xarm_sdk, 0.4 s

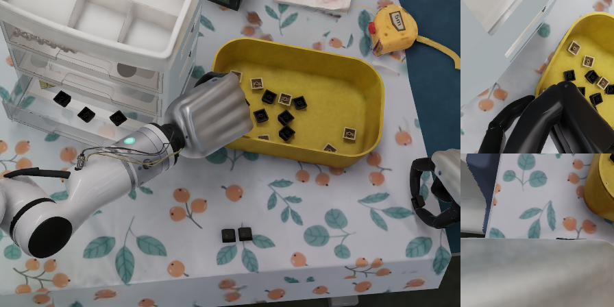R 301 -366 24, -3 53 -85, 99 13 5, 15, tips -10 99 110, -27 115 136, -27 80 81, -39 88 64, -56 85 55. L 426 -87 48, 38 -7 -92, 29 -94 19, 3, tips 1 100 106, 23 108 136, 24 80 83, 37 88 66, 53 88 56. Camera 2 9 866, 41 -13 -90, -7 -99 11
right.set_servo_cartesian([300.8, -366.1, 24.5, 176.6, -31.7, 99.2])
right.set_gripper_position(120)
right.move_thumb(-9.6, 98.9, 109.6)
right.move_index(-26.6, 114.7, 135.7)
right.move_middle(-27.4, 79.7, 81.0)
right.move_ring(-39.5, 88.4, 64.0)
right.move_little(-55.6, 84.9, 54.8)
left.set_servo_cartesian([425.8, -86.5, 47.7, 168.3, -19.6, 21.0])
left.set_gripper_position(20)
left.move_thumb(1.5, 100.2, 105.9)
left.move_index(23.2, 107.5, 136.0)
left.move_middle(24.5, 80.4, 83.5)
left.move_ring(37.5, 87.5, 66.3)
left.move_little(53.3, 87.8, 56.3)

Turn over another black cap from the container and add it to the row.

right.set_servo_cartesian([301.5, -362.6, 51.6, 177.8, -15.3, 98.1])
right.set_gripper_position(52)
right.move_index(-26.7, 114.9, 135.8)
left.set_servo_cartesian([425.9, -86.8, 48.0, 168.2, -19.7, 21.0])
left.set_gripper_position(0)
left.move_thumb(1.6, 100.1, 106.4)
left.move_index(23.2, 107.3, 135.9)
